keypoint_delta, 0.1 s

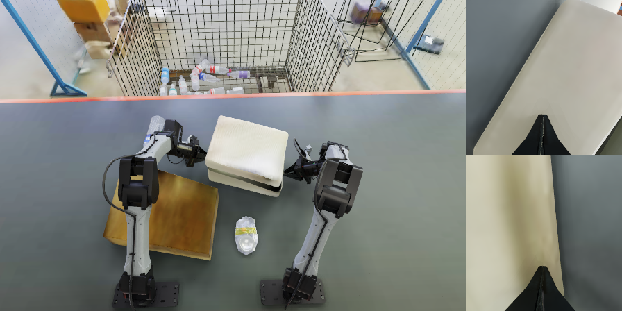R 212 890 527, -80 57 18, 53 82 -22, 0. L -92 873 592, 87 49 7, 41 -79 46, 0. Camera 930, 0 82 57, 100 0 0

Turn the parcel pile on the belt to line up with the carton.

R486495500491485498489486498 L513497498506487488507487489
